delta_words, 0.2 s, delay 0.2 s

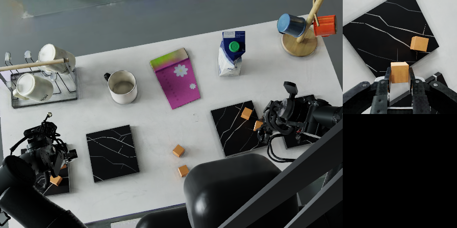R 290 1373 511, -14 97 21, 29 -16 94, 29. L -350 1369 387, -6 98 19, 95 0 32, 28. Camera 1452, 0 93 37, 100 0 0

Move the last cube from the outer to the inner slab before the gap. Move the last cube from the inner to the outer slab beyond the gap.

R left 13 down 11 near 8 tipaway 0 close 14 L left 45 down 1 near 25 tipaway 0 close 13
